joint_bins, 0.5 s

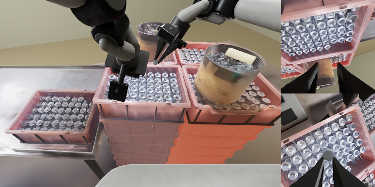R joints -72 39 -57 -89 16 -27 -81, 482 2 1174, -21 49 -85, 49 80 34, 13. L joints -134 43 -115 -113 -32 -26 -35, 417 100 1169, 51 7 -86, 17 97 18, 28. Torso joints 709. Base. Camera 65 62 1432, 70 0 -71, 0 -100 0

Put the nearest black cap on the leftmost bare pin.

127 107 124 137 118 119 137 22 129 134 125 96 56 156 133 81 128 128 128 128
